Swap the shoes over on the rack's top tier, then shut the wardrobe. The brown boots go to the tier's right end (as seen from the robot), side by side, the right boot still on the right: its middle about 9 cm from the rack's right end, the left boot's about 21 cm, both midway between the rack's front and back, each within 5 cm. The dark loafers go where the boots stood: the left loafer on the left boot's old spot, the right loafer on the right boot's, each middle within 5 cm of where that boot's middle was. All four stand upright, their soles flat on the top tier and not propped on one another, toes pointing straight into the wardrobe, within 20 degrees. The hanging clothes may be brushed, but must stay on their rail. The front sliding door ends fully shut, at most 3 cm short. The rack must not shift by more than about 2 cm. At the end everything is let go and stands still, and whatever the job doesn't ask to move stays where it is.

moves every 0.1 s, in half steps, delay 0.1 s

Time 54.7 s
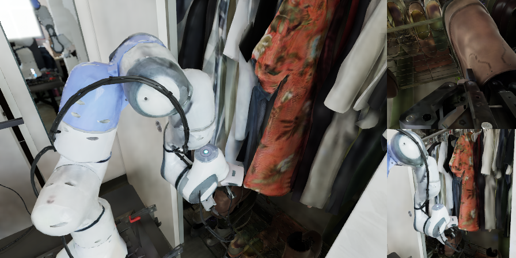C533 R537681403529588537454479586007e479536348

R556484442502518499492
R566486441502520499492
R578490443500520500492
R584496450501520502492
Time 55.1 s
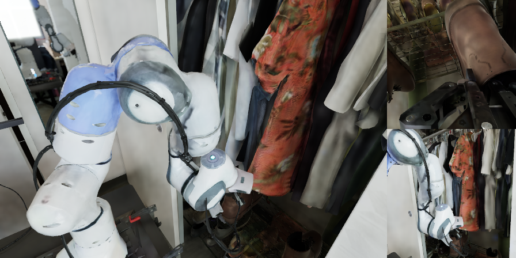C533 R546680394534587535461479590007e480536343

R589502457501520504492
R589512465501520504492
R591524470503518503492
R581528478503518503492
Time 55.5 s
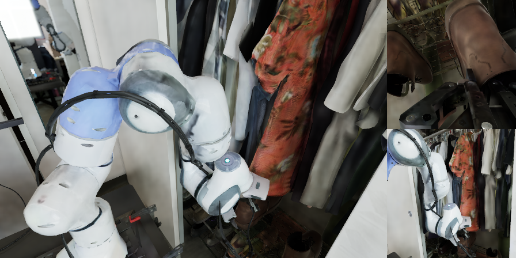C533 R559679387537587532469480593007e483538340

R576548480503518503492
R571562478503518503492
R561566481501518504492
R550578487501516502492
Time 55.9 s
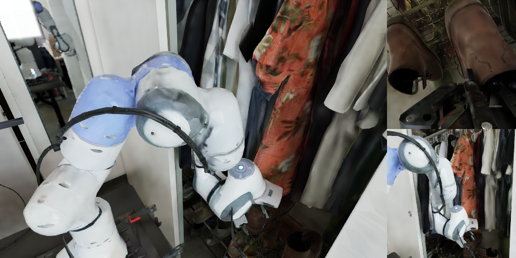C533 R569685384539587530475479594007e489545339

R542588492501514502492
R535584496502510499492
R529582498502508499492
R524572496501508497492
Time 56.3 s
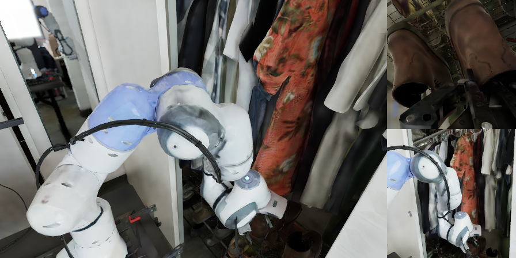C533 R574696383539588528481478596007e496553342

R521562493501506497492
R517550494501504496492
R515534495
R511528494
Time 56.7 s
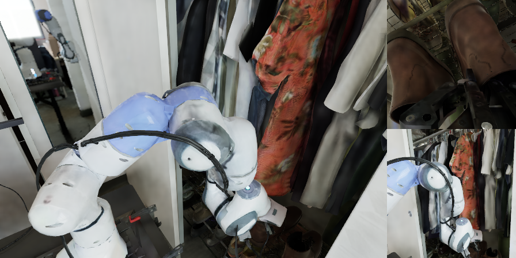C533 R576705383539588528482477596007e501561343

R508522493
R506522494
R506522492
R506522492
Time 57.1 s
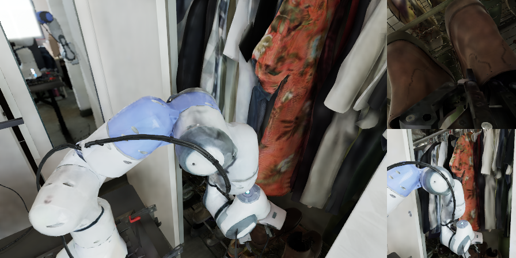C533 R577709383540587528482477596007e503565344

R504522492
R504516492
R504510492
R504506492
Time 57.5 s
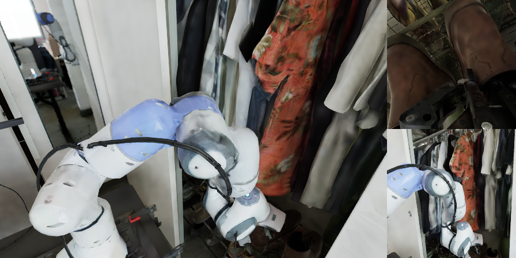C533 R577711383540587528482477596007e504567344

R504502492
R502502493
hold
hold
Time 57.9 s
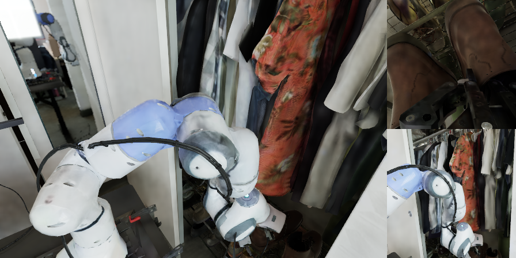C533 R577712382541587527483478596007e504568345

hold
hold
hold
R498498501501500502521
